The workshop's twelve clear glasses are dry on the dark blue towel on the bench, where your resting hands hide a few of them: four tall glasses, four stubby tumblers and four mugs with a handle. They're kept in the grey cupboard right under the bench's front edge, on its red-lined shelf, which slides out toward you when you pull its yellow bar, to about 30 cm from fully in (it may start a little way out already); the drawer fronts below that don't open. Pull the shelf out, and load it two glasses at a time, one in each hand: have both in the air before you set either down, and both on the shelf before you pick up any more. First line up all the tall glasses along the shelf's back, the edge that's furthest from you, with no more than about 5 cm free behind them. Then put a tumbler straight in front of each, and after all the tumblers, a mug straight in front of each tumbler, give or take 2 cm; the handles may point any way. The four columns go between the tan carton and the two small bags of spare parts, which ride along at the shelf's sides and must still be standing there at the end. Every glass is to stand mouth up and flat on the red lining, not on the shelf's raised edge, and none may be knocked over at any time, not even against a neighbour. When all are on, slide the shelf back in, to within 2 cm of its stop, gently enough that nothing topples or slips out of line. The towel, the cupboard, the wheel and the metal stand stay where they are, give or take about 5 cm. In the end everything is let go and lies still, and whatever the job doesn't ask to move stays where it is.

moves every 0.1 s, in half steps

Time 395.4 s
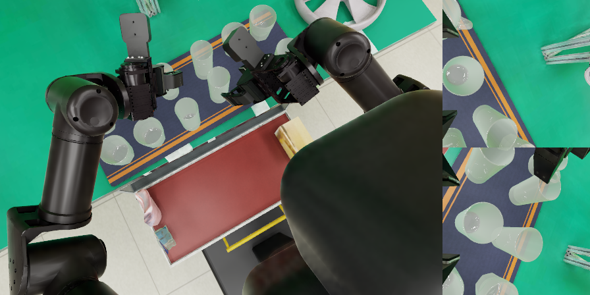C578 R509672327450581531554501584076e604644291 L463669331496581558600500507087e441624227

R474480518500506500500e485482535
R486486517
R487488516503504499505
R486488513503506499505e498484529
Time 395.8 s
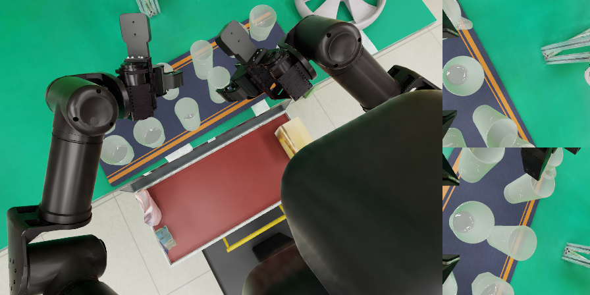C578 R506671329452582532556501583079e602642295 L463669331496581558600500507087e441624227

R481484510e501478535
R487486516504504497500
R488486514
R488488509e498488520
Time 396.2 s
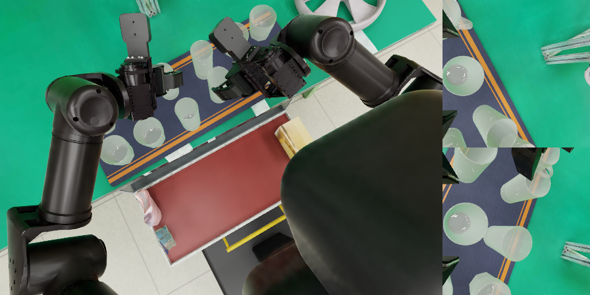C578 R504670329454583532558501582081e601639299 L463669331496581558600500507087e441624227

R492490507e505488516
R498492508
R496490507
R496490507
